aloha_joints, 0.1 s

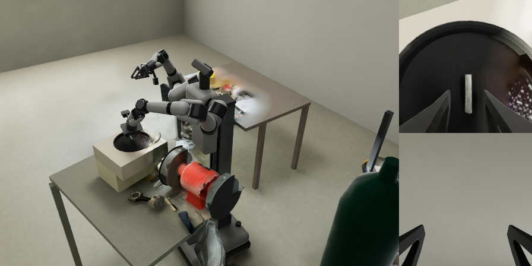R joints 29 64 117 -139 15 -53 -76, 334 -267 449, 93 7 -36, 7 93 35, 90. L joints 39 158 91 -110 92 41 -49, 473 -21 237, 0 -41 -91, -100 2 -1, 35. Torso joints 709. Base. Camera 916 1507 1316, -41 -72 -56, -87 49 0
[0.685, 2.765, 1.590, -1.911, 1.601, 0.713, -0.864, 0.39, 0.507, 1.123, 2.035, -2.434, 0.264, -0.927, -1.321, 0.99, 0.709, 0.000, 0.000, 0.000]

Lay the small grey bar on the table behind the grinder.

[0.693, 2.765, 1.588, -1.915, 1.600, 0.710, -0.855, 0.39, 0.507, 1.123, 2.035, -2.434, 0.264, -0.927, -1.321, 0.99, 0.709, 0.000, 0.000, 0.000]
